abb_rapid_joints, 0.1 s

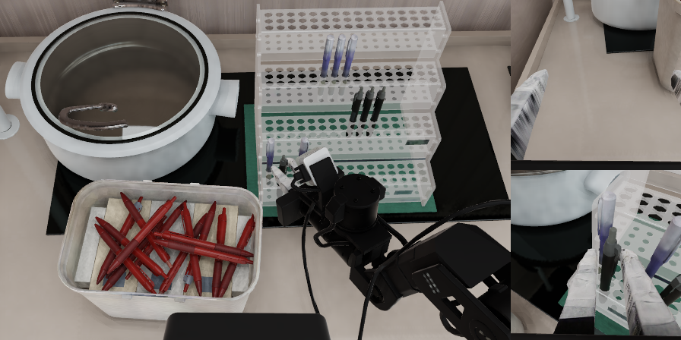R joints 32 118 -49 -61 -1 -4, 447 -56 118, 82 52 -24, 54 -84 0, 22. L joints 2 1 -1 -1 -1 2, 130 333 154, 99 3 -10, 2 -100 -6, 101. Camera -1 -4 854, 52 -1 -86, 0 -100 2
T_ROB_R: MoveAbsJ [32.2,117.7,-49.1,-61.3,-0.7,-3.7], vmax, fine, tool0;
T_ROB_R: g_MoveTo 21.7;
T_ROB_L: MoveAbsJ [2.0,1.0,-0.8,-0.8,-1.2,2.3], vmax, fine, tool0;
T_ROB_L: g_MoveTo 101.0;

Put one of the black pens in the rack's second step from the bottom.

T_ROB_R: MoveAbsJ [31.9,118.4,-49.8,-61.3,-0.4,-3.7], vmax, fine, tool0;
T_ROB_R: g_MoveTo 0.0;
